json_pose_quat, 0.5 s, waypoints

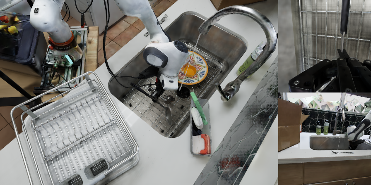R 480 -363 111, -26 -23 -94, 67 66 -35, 3. Camera 367 -756 976, 3 46 -89, 100 -8 0
{"arm": {"position": [0.480, -0.363, 0.111], "rotation": [0.078, -0.382, -0.907, 0.159], "gripper": 0.003}}

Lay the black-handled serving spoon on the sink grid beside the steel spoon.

{"arm": {"position": [0.485, -0.371, 0.069], "rotation": [0.084, -0.381, -0.899, 0.200], "gripper": 0.000}}
